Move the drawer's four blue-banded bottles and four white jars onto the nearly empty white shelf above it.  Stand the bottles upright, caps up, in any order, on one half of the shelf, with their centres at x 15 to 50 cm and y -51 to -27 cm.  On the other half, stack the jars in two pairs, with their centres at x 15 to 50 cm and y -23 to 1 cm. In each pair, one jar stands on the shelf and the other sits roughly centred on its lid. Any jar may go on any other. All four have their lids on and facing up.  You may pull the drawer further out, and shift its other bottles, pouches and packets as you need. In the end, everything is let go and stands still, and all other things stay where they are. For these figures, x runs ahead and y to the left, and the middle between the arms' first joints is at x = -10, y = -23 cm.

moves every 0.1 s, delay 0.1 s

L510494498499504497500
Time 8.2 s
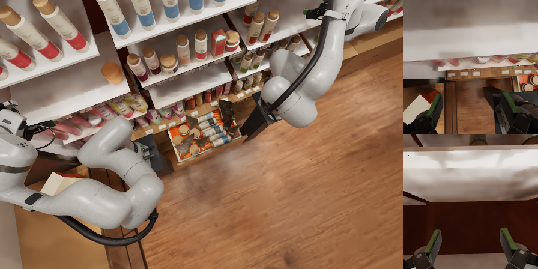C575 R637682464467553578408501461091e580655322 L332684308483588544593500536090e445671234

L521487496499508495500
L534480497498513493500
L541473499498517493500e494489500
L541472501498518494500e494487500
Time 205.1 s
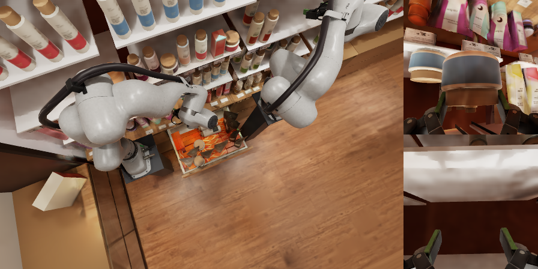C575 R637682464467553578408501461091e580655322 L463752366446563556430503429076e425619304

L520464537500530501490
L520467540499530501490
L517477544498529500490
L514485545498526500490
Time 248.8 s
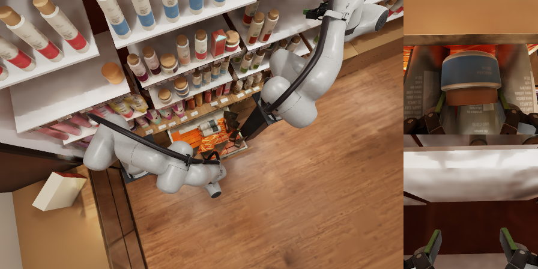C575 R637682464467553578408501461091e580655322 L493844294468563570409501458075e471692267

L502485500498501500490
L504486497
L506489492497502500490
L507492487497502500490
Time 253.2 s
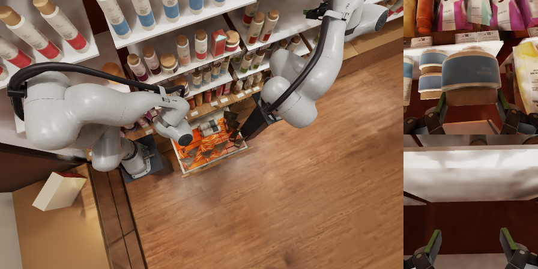C575 R637682464467553578408501461091e580655322 L454745359468563571408496462075e398613299

L494478547501504499490
L488481548500504498490
L487482545500505498490
L489484540500505497490
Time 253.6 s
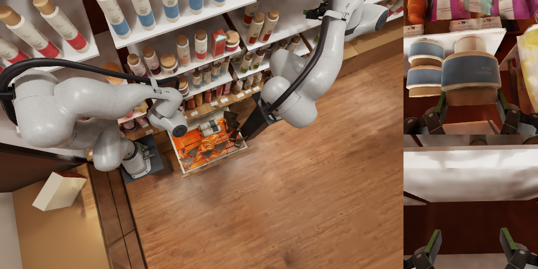C575 R637682464467553578408501461091e580655322 L448744369469563572407496464075e392613299

L496483530501505497490
L500483527501505497490
L502483526502505498490
L502483527502505498490
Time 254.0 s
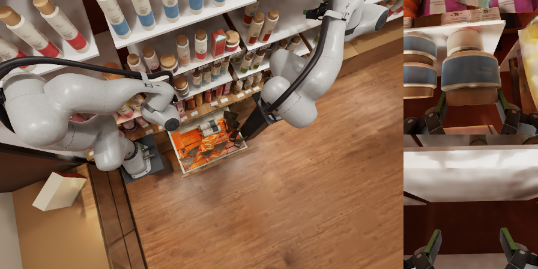C575 R637682464467553578408501461091e580655322 L442744374472564571406497465075e387613299

L501483527502504498490
L504483525502504498490
L506483524502503499490
L507484524502503499490
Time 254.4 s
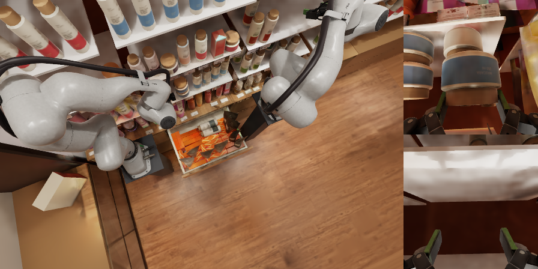C575 R637682464467553578408501461091e580655322 L439745377474565571406498467075e385613299

L508485525503503499490
L507486527503503499490
L507487526503503499490
L508486524503502499490
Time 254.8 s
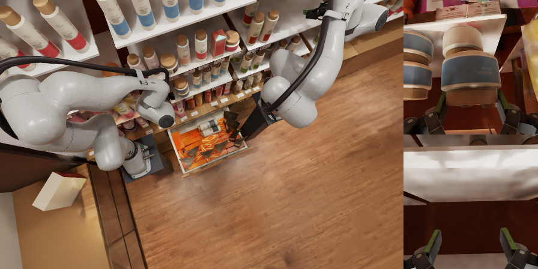C575 R637682464467553578408501461091e580655322 L439746378475565572405499468075e384613299

L509486522503502500490
L510485521503502500490
L510485521503502500490
L511485521503502500490
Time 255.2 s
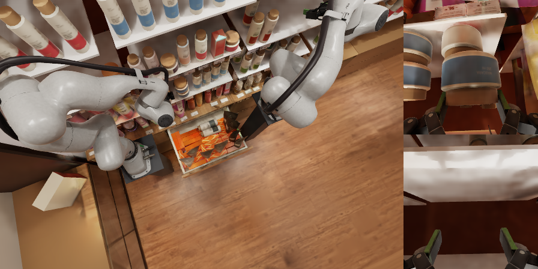C575 R637682464467553578408501461091e580655322 L438746379476565572405499469075e384614299

L510486520
L508489516
L505494510
L503499504
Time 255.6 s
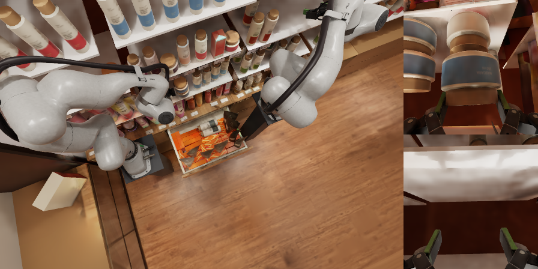C575 R637682464467553578408501461091e580655322 L440742383477564574405500470075e384614299

L501502500
L500503499
L500503499
L500503499
L500503499
L500502499
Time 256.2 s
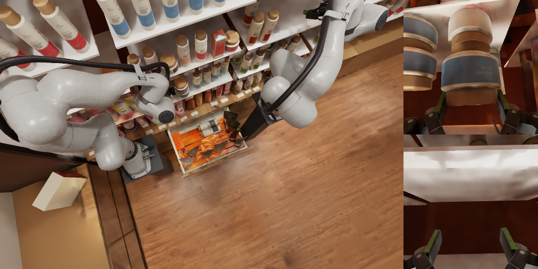C575 R637682464467553578408501461091e580655322 L441742384477564574405500470075e384613299

hold
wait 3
L500503504
L498507508
L497508508
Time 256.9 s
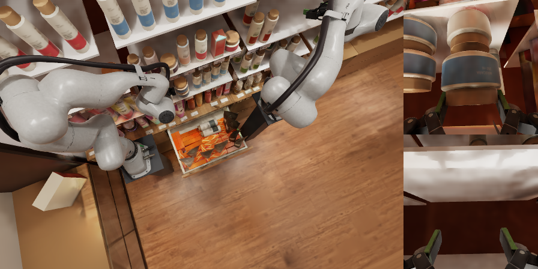C575 R637682464467553578408501461091e580655322 L441742384477564574404499471075e385613300

L495510510
L495510510500498499490
L495509511
L495508510
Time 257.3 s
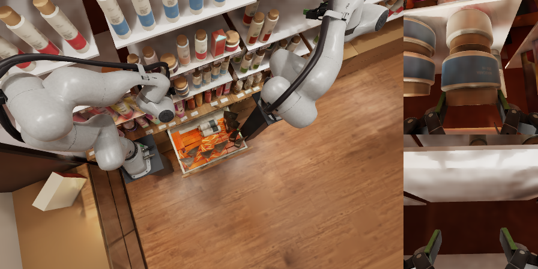C575 R637682464467553578408501461091e580655322 L440745386477564574404499471075e388613301

L495509509
L496510507
L496511505
L497508504
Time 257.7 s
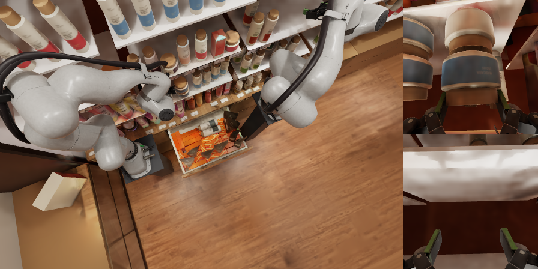C575 R637682464467553578408501461091e580655322 L439747388477564573404499470075e392613303

L497505503
L497503503
L498501503
L497501502
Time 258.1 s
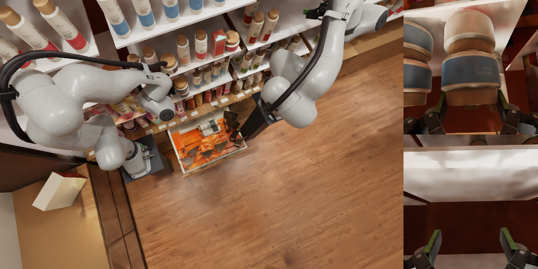C575 R637682464467553578408501461091e580655322 L439748389476564573405499470075e394613304

L497501502
L497501501500499498515
L498501501500499499515
L499501500500500499515
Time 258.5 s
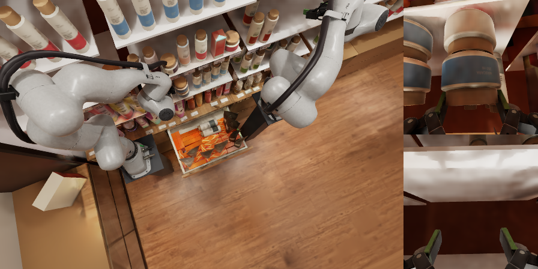C575 R637682464467553578408501461091e580655322 L439748389477564573405500470077e394613304

L500500499500500500511
L499501498
L499502497
L499502497
L499502497
L499502497
L499502497
L499502497
L499502497
L499501498
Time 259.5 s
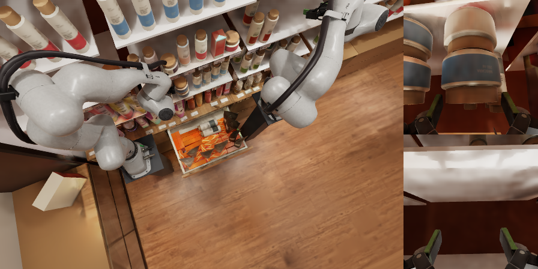C575 R637682464467553578408501461091e580655322 L439748390477564574405500470090e394613304

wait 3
L502498493
L504496487
L506494481
L508490477
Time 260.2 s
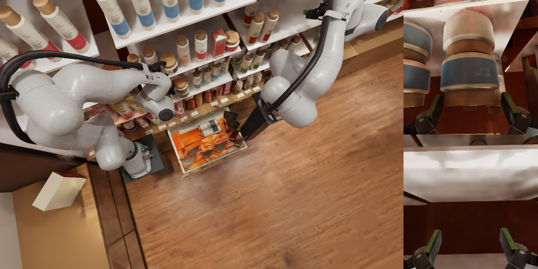C575 R637682464467553578408501461091e580655322 L439749388477564573405500469090e394613304

L509487477
L509484477501499500500
L511482478501497501500
L514481480501496502500
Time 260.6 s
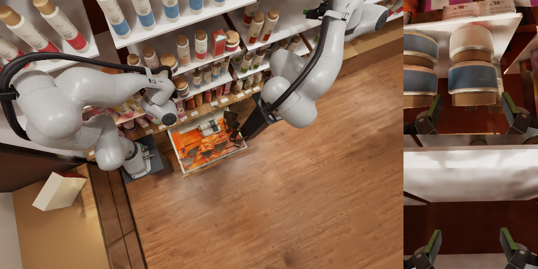C575 R637682464467553578408501461091e580655322 L442749382476565572405500468090e394613303

L518481484501495504500
L522482488501494504500
L525483492501493505500
L527486494500493505500
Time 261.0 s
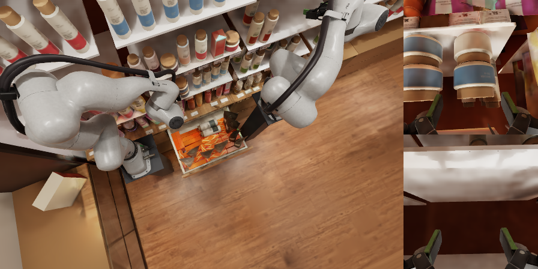C575 R637682464467553578408501461091e580655322 L447746376470564570407499462090e395613301

L525491493501494504500
L522495492502496503500
L518498491502498503500
L513498492502498502500
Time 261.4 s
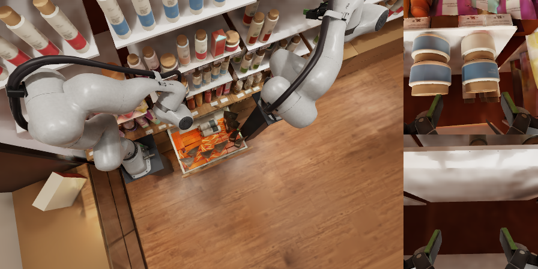C575 R637682464467553578408501461091e580655322 L453744373466564569409498458090e399613301

L510498493502498501500
L509498494503498500500
L508498494503499500500
L508498493503499500500
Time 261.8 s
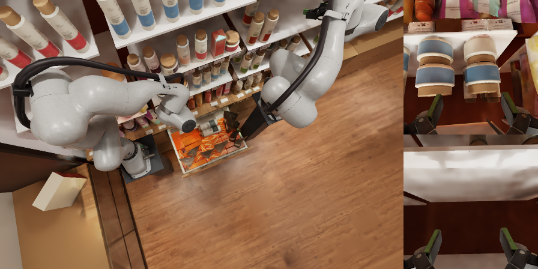C575 R637682464467553578408501461091e580655322 L455744371466563570410498457090e402613301

L508498492503499500500
L507498493
L505497495
L504497498
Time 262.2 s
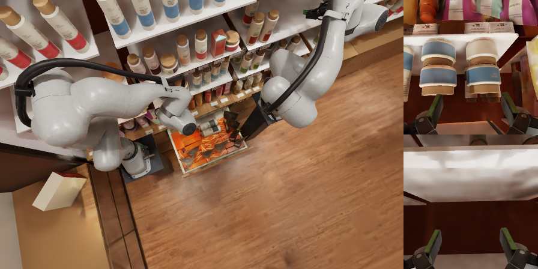C575 R637682464467553578408501461091e580655322 L457744368467562571409500458090e403613301

L503497499
L503497500
L503497500
L503497500
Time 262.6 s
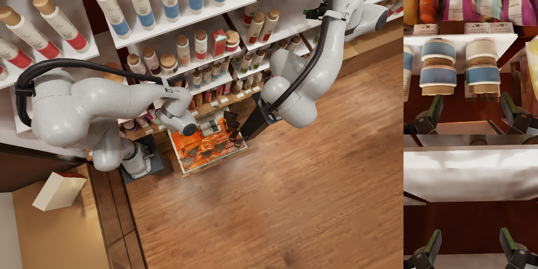C575 R637682464467553578408501461091e580655322 L457744368466562571410500457090e403613300

L503498500
hold
hold
hold
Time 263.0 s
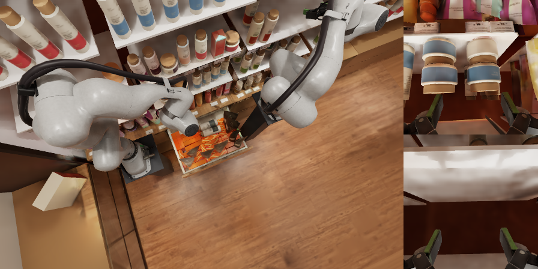C575 R637682464467553578408501461091e580655322 L458744368465561571410500456090e404614300

hold
hold
hold
hold
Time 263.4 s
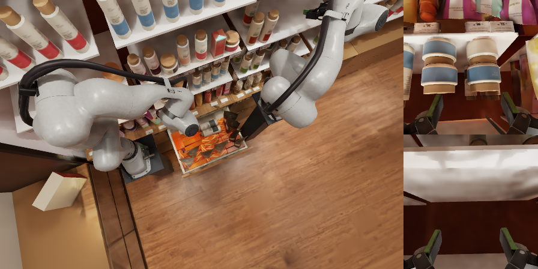C575 R637682464467553578408501461091e580655322 L458744368465561571410500456090e405614300

hold
hold
hold
hold
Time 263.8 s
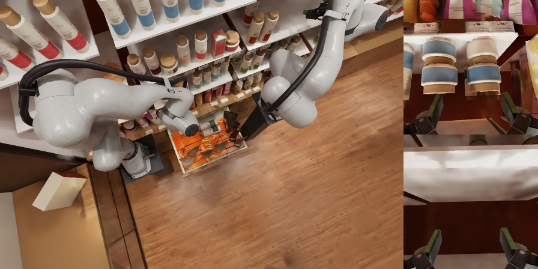C575 R637682464467553578408501461091e580655322 L458744368465561571410500456090e405614300

hold
hold
hold
hold
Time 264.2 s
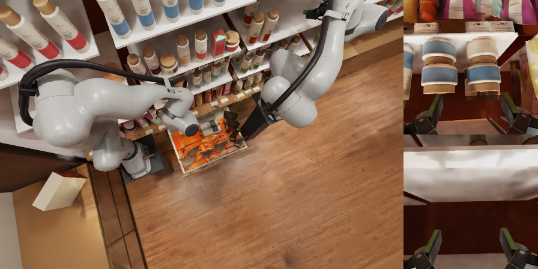C575 R637682464467553578408501461091e580655322 L458744368465561571410500456090e405614300

done
